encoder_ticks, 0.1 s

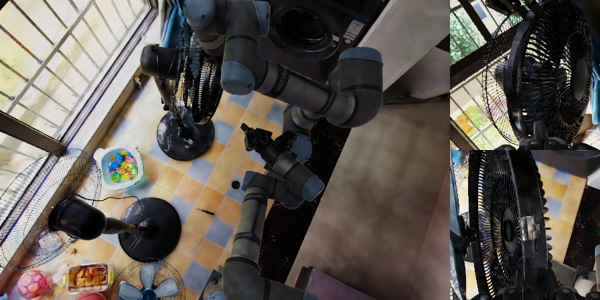R joints -70 -79 -73 -125 78 91, 373 -395 1078, -4 -25 -97, -94 -32 12, 26. L joints -169 -107 -109 18 148 16, 210 -251 976, 93 -33 -16, -37 -78 -51, 0. Camera 113 80 1929, 12 -23 -97, -89 -46 0
1254,1154,1212,621,2931,3085,26,130,828,811,2250,3732,2225,0

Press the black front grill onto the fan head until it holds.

1255,1140,1226,614,2934,3082,0,130,828,811,2250,3732,2225,0
